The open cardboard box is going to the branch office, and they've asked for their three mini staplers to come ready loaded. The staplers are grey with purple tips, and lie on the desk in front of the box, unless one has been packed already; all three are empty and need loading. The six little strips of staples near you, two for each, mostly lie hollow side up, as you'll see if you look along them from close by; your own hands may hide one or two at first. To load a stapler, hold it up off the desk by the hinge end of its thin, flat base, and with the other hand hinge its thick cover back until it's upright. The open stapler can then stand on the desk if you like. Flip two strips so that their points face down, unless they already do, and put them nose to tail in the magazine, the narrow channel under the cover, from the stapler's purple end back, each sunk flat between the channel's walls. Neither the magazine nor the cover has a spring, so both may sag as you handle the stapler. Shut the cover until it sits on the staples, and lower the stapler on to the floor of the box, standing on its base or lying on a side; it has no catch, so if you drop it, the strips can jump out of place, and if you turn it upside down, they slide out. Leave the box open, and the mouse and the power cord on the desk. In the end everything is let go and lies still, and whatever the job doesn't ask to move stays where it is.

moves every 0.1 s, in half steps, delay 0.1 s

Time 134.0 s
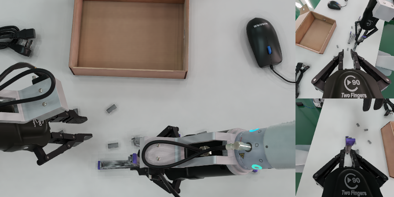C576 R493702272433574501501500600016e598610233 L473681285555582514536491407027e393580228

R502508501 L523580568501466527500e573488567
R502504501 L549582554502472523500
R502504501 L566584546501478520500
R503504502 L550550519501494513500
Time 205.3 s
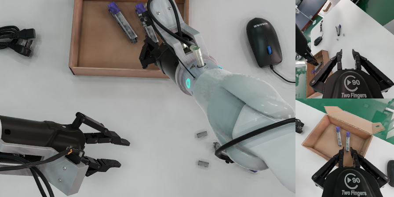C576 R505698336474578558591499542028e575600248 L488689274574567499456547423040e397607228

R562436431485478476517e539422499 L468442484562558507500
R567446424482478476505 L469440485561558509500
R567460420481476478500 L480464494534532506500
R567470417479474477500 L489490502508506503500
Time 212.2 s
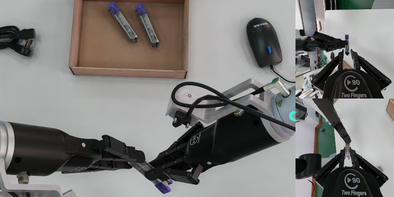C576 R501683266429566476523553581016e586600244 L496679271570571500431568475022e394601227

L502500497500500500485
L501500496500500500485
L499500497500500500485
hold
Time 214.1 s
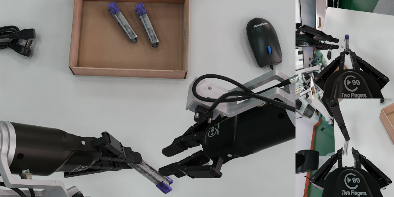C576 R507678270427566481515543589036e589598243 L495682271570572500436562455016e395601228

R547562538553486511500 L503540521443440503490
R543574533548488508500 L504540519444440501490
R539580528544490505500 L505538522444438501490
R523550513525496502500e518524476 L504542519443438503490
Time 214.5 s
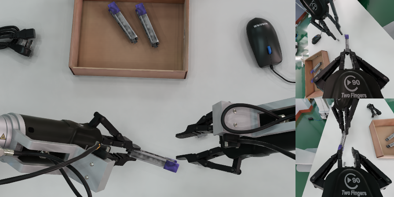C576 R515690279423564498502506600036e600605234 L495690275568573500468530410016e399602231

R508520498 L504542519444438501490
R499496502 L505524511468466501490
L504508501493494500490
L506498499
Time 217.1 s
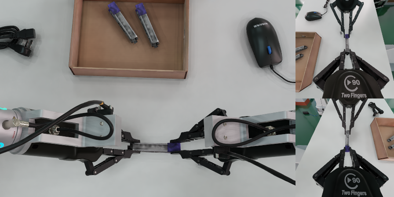C576 R512697279423564500500500600017e600610232 L495697277567574500500500400016e403604234

R494452501
R492448502
R483448501
R478450500
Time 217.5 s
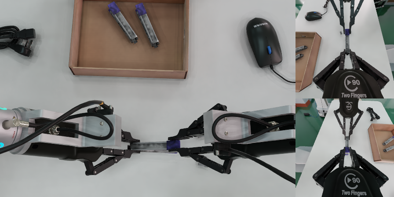C576 R510688279423564500500500600017e603605232 L495697278567574500500500400016e403604234

R473456501
R468460501
R461466501
R457470500
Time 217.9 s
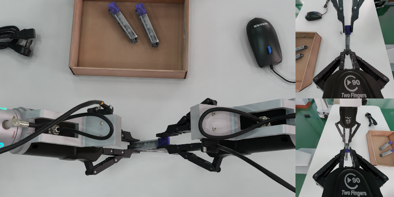C576 R504680279423564500500500600017e604601232 L495697278567574500500500400016e403604234

R451476499
R448482499
R453490498
R458496499
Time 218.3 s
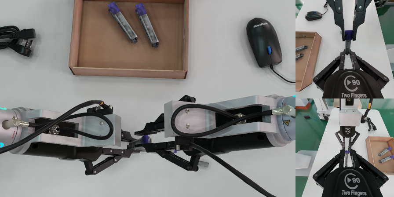C576 R494675279423564500500500600017e602599235 L495697278567574500500500400016e403604234

R472500498
R479502498
R491504499500500500511
R497502498500500500511
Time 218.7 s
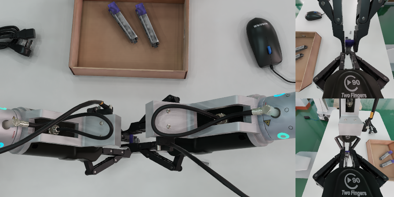C576 R489675279423564500500500600018e600599236 L495697278567574500500500400016e403604234

R501502498498500499508
hold
hold
hold
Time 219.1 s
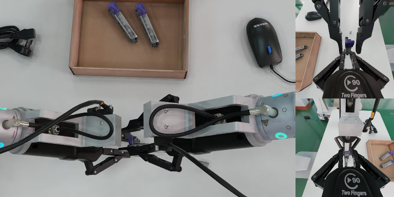C576 R489675279423564500500500600027e600598236 L495697278567574500500500400016e403604234

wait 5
R523478501
R547454502
R573490517505494484500 L500512500
R589540525510486466500 L498524499
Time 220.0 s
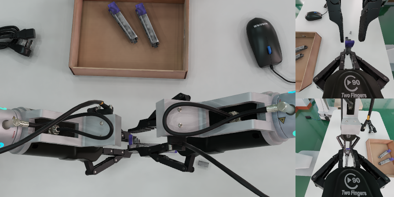C576 R495671279425566499498500600027e600595237 L495697278567574500500500400016e403604234

R588568522508480459500 L498530499
R579570521506478461500 L498530499
R573576520504480464500 L500522500
R570578517505480467500 L501516498
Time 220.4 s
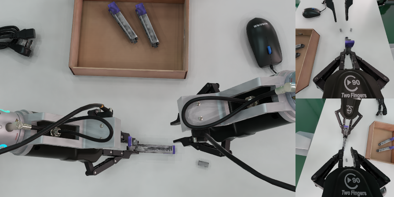C576 R514685284445584495485497599027e591589243 L494702278567574500500501400016e404607234

R568584516502480468500 L503508499
R567588515501480469500 L503506499
R531552504499490483500
R500516493499498494500
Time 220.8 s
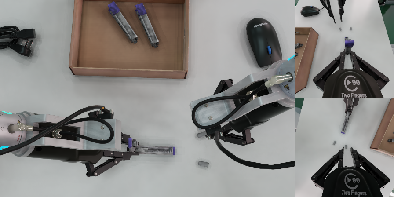C576 R529701288465593491472499596027e577590249 L494704277567574500500500400016e404608234

R497500498
R503502502
R503502502
hold
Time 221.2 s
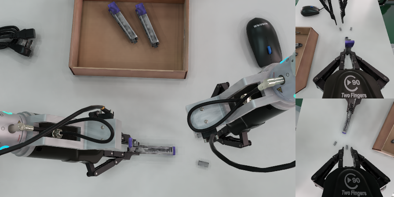C576 R528702287467594490471500596027e576591250 L495704278567574500500500400016e404608234

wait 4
R496514499
R492526497
R488534492
R487534494
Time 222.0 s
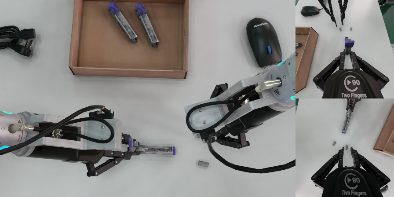C576 R528706287467594491472499596027e575593250 L495704278567574500500500400016e404608234

R490526493
R493518496
R497510498
R498506499
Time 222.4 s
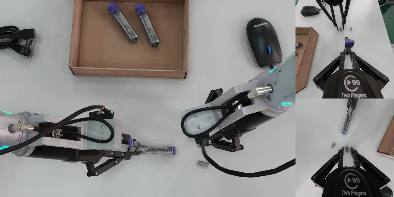C576 R526710287467594491472500596027e574595249 L495704278567574500500500400016e404608234

R497504501
hold
hold
hold
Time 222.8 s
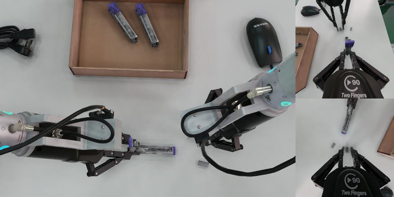C576 R526711287467594491472499596027e574596250 L495704278567574500500500400016e404608234

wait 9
R498504499
R498508499
R497508498
R498508496
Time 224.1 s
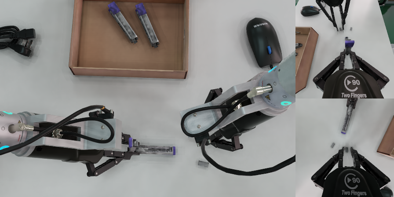C576 R526711287466594491472499596027e574596250 L495704278567574500500500400016e404608234

R499508497
R501508496
R501508496
R501508496
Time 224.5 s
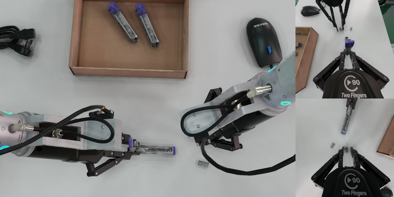C576 R526711287466594491472499596027e573596250 L495704278567574500500500400016e404608234

R501508496
R501508496
R501508496
R501508496
R501508496
R501508496
R501508496
R501500496
R501494496
R501496496498500499479
R503498499500502500479
R498498499500500500487
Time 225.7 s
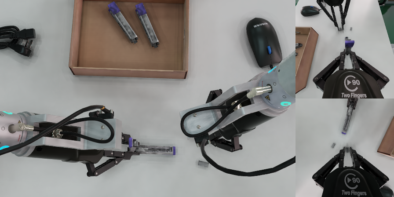C576 R526710286467594490472500596014e574596250 L495704278567574500500500400016e404608234

hold
hold
hold
hold
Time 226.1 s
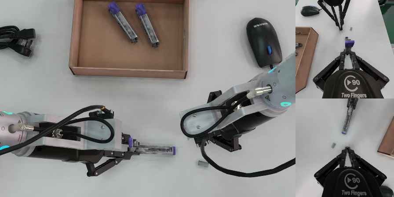C576 R526710286467594491472500596007e575595249 L495704278567574500500500400016e404608234

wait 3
R499484502
R500468500
R479470491500512512500
R461482484499524523500
R459490478498526528500
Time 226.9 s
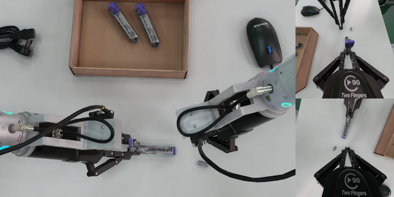C576 R522705285461592492477499597008e580594248 L495704278567574500500500400016e404608234

R462490477497526529500
R458490477495528530500
R458490477493528529500
R464500486496516517500
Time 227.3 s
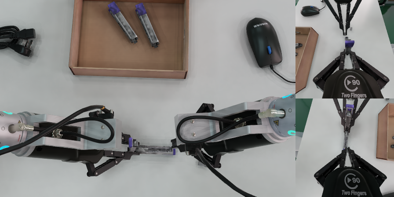C576 R511702280442581499496499600008e596600239 L495704278567574500500500400016e404608234

R473510497499506504500
R480508501
R488508497
R497506498
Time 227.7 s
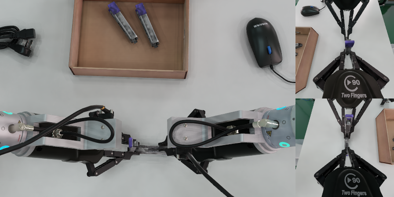C576 R506703280438579501501499600008e598603236 L495704278567574500500500400016e404608234

R498504499
hold
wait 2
R499502497
R499502497
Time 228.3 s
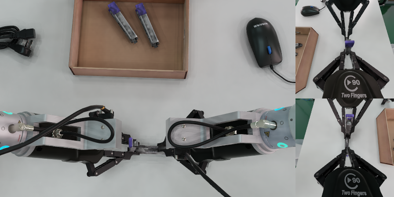C576 R506703279438579501501499600008e598603236 L495704278567574500500500400016e404608234

R499504497
R501506498
R498506499
R498504499
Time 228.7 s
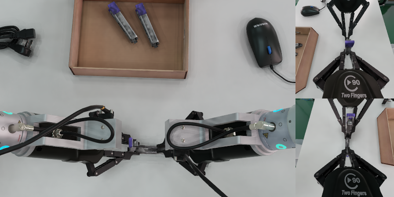C576 R506704279438579501501499600008e598603236 L495704278567574500500500400016e404608234

R499502502
hold
hold
R497500498
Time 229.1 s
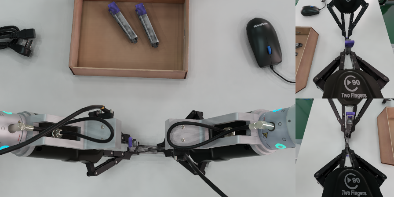C576 R506705279438579501501499600008e598604236 L494704278567574500500500400016e404608234

hold
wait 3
R500500500500500500507
R500500500500500500507
R500500500500500500505
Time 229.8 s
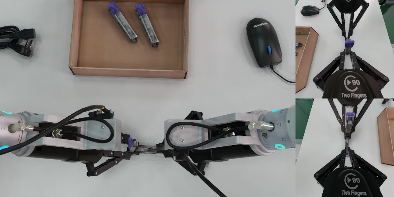C576 R505705279438579501501499600011e598604236 L494704278567574500500500400016e404608234

hold
hold
hold
hold
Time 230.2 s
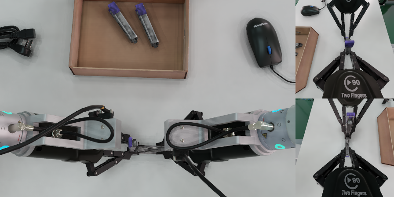C576 R505705279438579501501499600013e598604236 L494704278567574500500500400016e404608234

R512490500
R524482499
R549484501500500512516
R567490504501500524516
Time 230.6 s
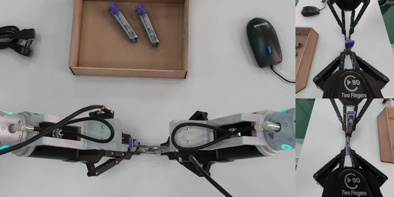C576 R508703279437578501499499600016e599603235 L495704278567574500500500400016e404608234

R552504498495506516511
R514504493494506506500
R491492499
R497496501
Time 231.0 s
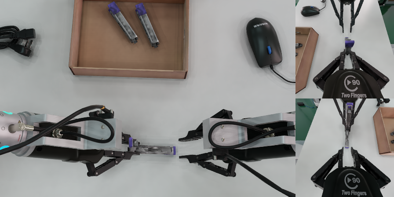C576 R516703279431572501500500600029e602607231 L495704278567574500500500400016e404608234

hold
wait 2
R528498487495508485495
R555498471491516470495
R574494472495518463500
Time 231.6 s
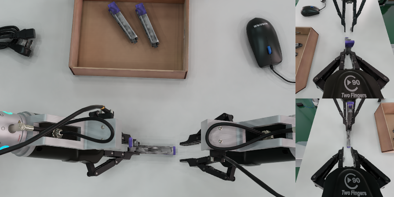C576 R518702276435576500506504600027e605604230 L495704278567574500500500400016e404608234

R579496478498520463500
R549494491502508479500
R518496505504500493500
R505500503
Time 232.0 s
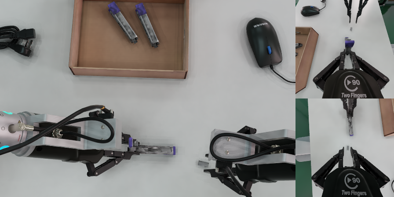C576 R529702272451587504517505598025e611593227 L495704278567574500500500400016e404608234

hold
hold
hold
hold
hold
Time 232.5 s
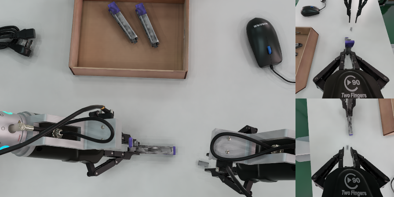C576 R530702272451587505517504598025e611593227 L495704278567574500500500400016e404608234

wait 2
R489526502
R477550506500504500500
R478544500
R486524496
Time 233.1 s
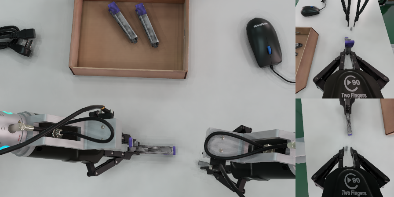C576 R528707273452587506519504598025e610595228 L495704278567574500500500400016e404608234

R496510499
R498508499
R498504499500500500481
R497502498499500502481
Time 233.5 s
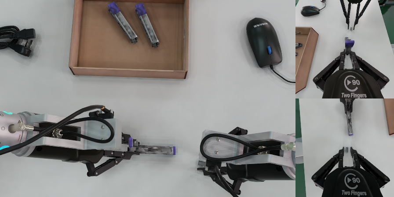C576 R527710273452587506519504598021e609597229 L495704278567574500500500400016e404608234

R497502498499500502489
hold
hold
hold
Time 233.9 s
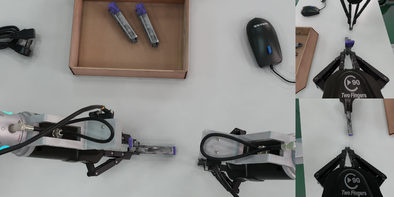C576 R527710273451587506519504598007e609597229 L495704278567574500500500400016e404608234

hold
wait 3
R500484500
R500468500
R462464518505488518500
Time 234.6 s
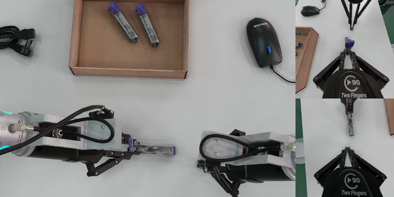C576 R526708272451587505519505598007e608598229 L495704278567574500500500400016e404608234

R423468533510478535500
R404476530507482543500
R395476522505480544500
R421490510500490526500
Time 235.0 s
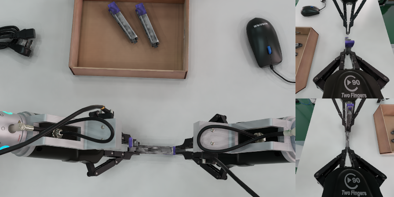C576 R513702279432573503503499600007e604605230 L495704278567574500500500400016e404608234

R440498496496498509500
R469502496
R488504504
R496504502
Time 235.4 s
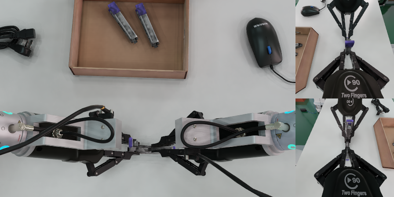C576 R503702279426568500500500600007e597610233 L495704278567574500500500400016e404608234

hold
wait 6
R499502502
R499504502
R497504501
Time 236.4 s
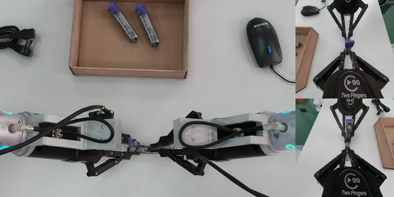C576 R502703279427568500500500600007e597611234 L495704278567574500500500400016e404608234

R498504499
hold
R499502502
hold
